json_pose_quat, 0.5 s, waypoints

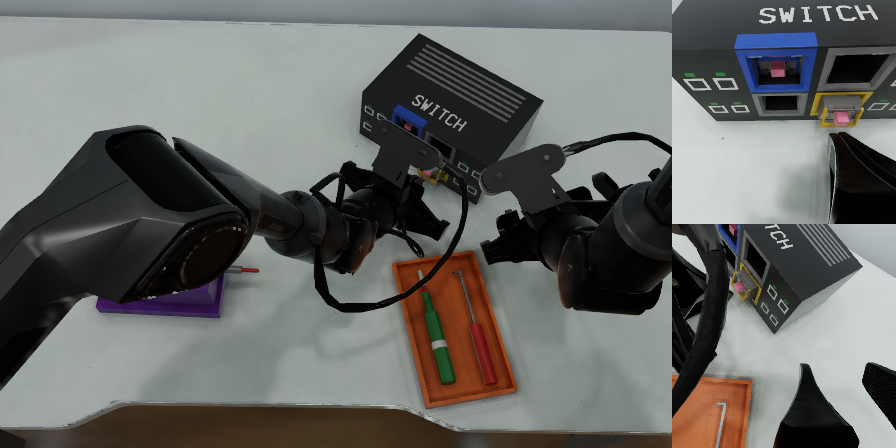R 349 -231 99, 70 -7 -71, 23 -92 32, 47. L 426 -110 29, 64 -48 -60, -61 -80 0, 0. Camera 1 0 707, 48 -1 -88, 0 -100 1
{"right": {"position": [0.349, -0.231, 0.099], "rotation": [0.106, 0.910, 0.167, 0.364], "gripper": 0.047}, "left": {"position": [0.426, -0.110, 0.029], "rotation": [0.142, 0.847, -0.287, 0.425], "gripper": 0.000}}

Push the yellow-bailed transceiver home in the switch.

{"right": {"gripper": 0.048}, "left": {"position": [0.424, -0.114, 0.035], "rotation": [0.148, 0.842, -0.288, 0.431]}}
